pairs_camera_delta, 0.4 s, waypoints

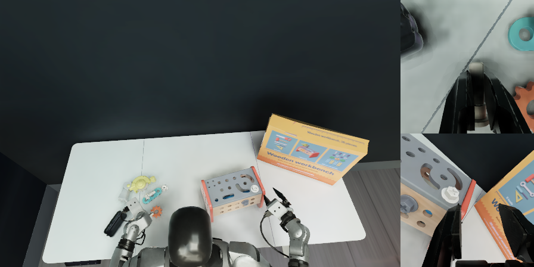R 276 238 951, -36 -59 73, 69 -69 -21, 42. L -274 374 1115, -28 16 95, 79 -52 32, 12. Camera 1140, -2 -56 -83

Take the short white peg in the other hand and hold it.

R: position x=+0 y=+0 z=+0 grip=+1 | L: position x=+15 y=-23 z=-46 rotation rx=+14.8 ry=-3.3 rz=+2.9 grip=-12
